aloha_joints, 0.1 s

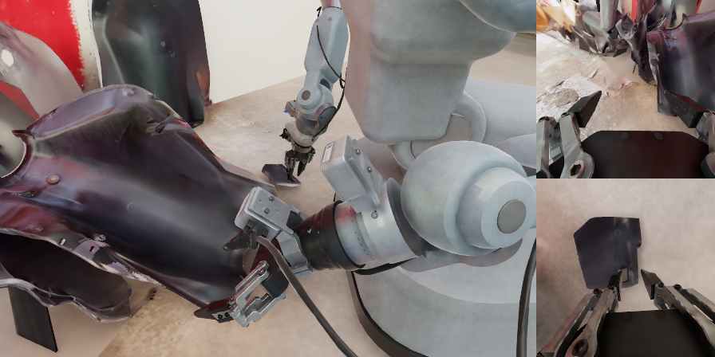R joints -63 25 -44 105 130 38 41, 127 -374 35, 13 -24 -96, -88 -48 0, 35. L joints 116 -75 -72 -135 -21 32 37, 304 331 376, 79 -22 -57, -26 -97 1, 101. Camera 246 652 750, -3 -82 -58, -100 4 0
[2.030, -1.307, -1.256, -2.363, -0.364, 0.562, 0.648, 1.00, -1.097, 0.432, -0.770, 1.840, 2.266, 0.661, 0.713, 0.34]

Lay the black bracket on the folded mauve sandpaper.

[2.030, -1.307, -1.256, -2.363, -0.364, 0.562, 0.648, 1.00, -1.097, 0.432, -0.769, 1.840, 2.266, 0.661, 0.713, 0.35]
